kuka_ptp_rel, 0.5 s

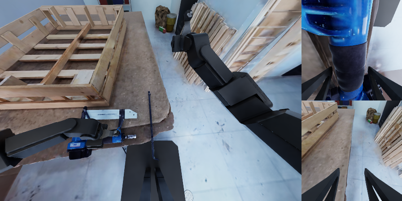R joints -47 22 44 -95 -34 -31 54, 721 -119 303, 88 19 -43, 22 -98 1, 50. L joints 12 -63 -59 115 36 -33 -75, 269 300 21, -13 13 -98, -99 -7 12, 69. Torso joints 14. Base. Camera 218 24 549, 50 0 -87, 0 -100 0

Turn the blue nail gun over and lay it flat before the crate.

R: GRIP(49.6)
L: PTP_REL {A1 7.14, A2 -2.29, A3 -0.21, A4 7.43, A5 11.40, A6 1.09, A7 -0.67}
L: GRIP(74.1)
SET_base({forward 0.0, left 0.0, turn_left -0.11})
